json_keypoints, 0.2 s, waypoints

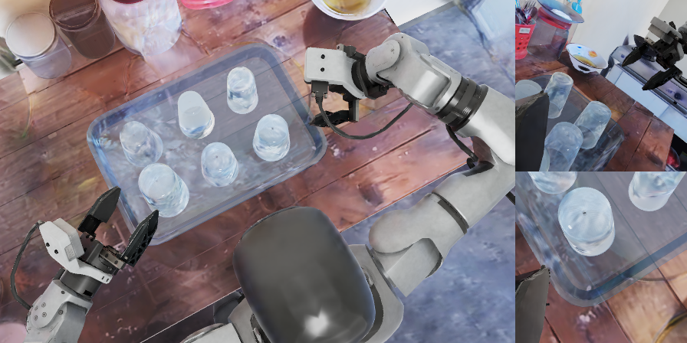R 274 -173 176, 29 50 -82, 86 -52 -1, 79. L 228 147 263, 51 -86 1, -77 -44 47, 79. Camera 23 61 991, 22 -11 -97, -47 -88 -1
{"right": {"points": [239.5, -232.7, 273.3, 231.9, -147.0, 176.1, 316.9, -198.1, 175.0]}, "left": {"points": [167.1, 250.5, 262.3, 189.9, 125.0, 286.5, 265.5, 168.8, 240.5]}}

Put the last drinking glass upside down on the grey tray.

{"right": {"points": [242.1, -259.2, 297.5, 235.2, -172.9, 200.6, 320.3, -224.5, 199.7]}, "left": {"points": [167.2, 250.7, 262.6, 189.5, 125.2, 287.5, 265.9, 169.1, 240.7]}}
